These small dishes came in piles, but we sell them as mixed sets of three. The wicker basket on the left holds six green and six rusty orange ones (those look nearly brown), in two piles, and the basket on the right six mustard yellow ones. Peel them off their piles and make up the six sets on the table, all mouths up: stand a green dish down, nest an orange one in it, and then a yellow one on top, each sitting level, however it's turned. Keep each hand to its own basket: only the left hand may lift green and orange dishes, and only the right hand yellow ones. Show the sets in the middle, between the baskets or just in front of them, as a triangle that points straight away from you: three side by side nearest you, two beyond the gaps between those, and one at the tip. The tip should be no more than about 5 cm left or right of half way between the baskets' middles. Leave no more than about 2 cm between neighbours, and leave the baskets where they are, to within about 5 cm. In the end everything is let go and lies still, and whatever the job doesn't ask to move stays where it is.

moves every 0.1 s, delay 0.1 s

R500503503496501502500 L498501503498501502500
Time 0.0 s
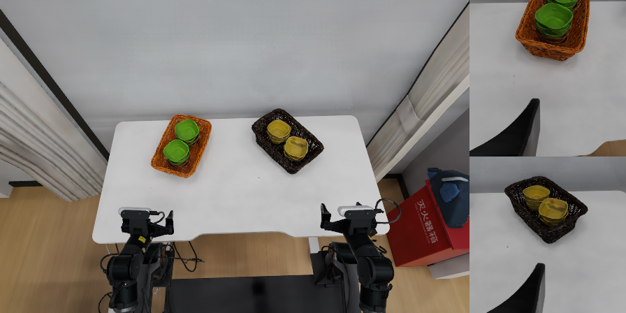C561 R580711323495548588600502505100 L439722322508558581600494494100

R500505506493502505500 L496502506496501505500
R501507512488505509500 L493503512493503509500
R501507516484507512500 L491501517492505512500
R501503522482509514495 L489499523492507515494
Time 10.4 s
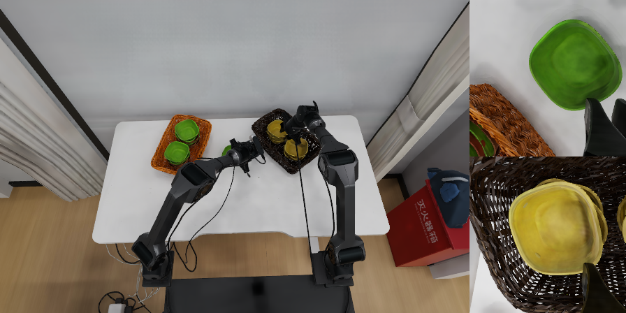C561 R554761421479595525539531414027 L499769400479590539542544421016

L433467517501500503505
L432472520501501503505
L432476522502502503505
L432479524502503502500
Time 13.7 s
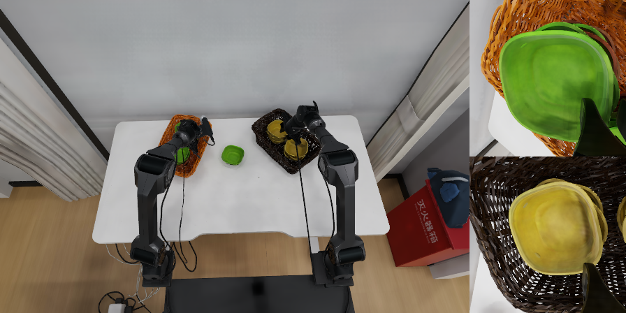C561 R554761421479595525539531414027 L451762417479588543538547421022

L501500499500500500489
L501500499500500500484
L501499500500500500488
L501499499500500500494
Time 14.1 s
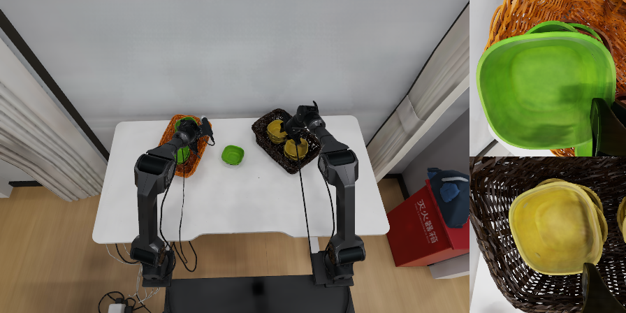C561 R554761421479595525539531414027 L451762417479588543538547421005

L501499500
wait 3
L501499499
L501483498
L502467496
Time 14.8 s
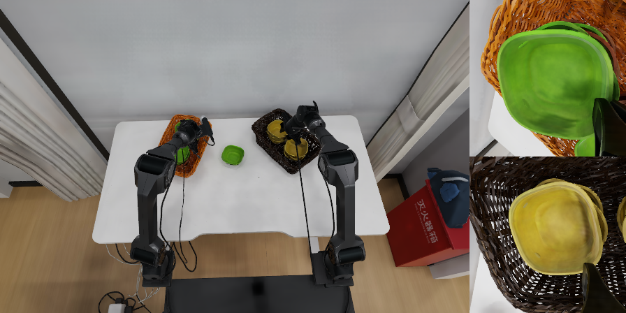C561 R554761421479595525539531414027 L451762417479588543538547421003

L510449487499504500498
L517436480499508500498
L530454465499512500498
L539476454498515500498
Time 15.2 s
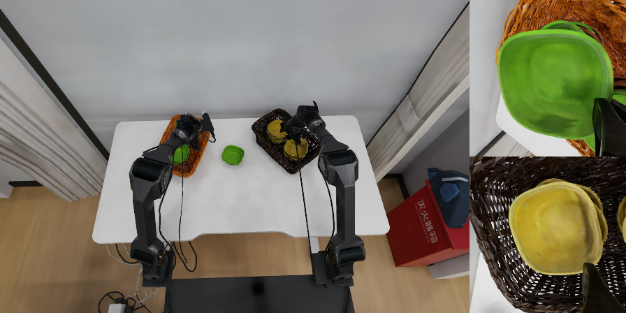C561 R554761421479595525539531414027 L454748412481589542535546418003

L543506448497516500498
L543525448496516500498
L541536453498516499498
L539540457499516499498
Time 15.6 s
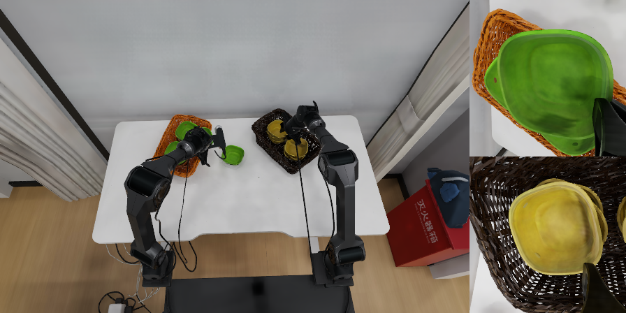C561 R554761421479595525539531414027 L468750394488591540520541411003

L536545462500516499498
L535548464500515499498
L528549472500513499498
L522548478500510499498
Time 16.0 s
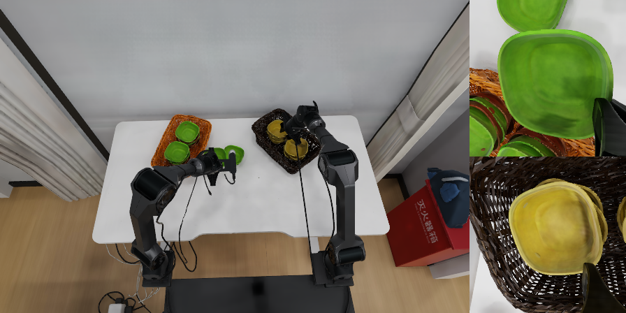C561 R554761421479595525539531414027 L480765381496592539504540408002

L514538488500506499498
L509530494500504499498
L504517498
L502508500
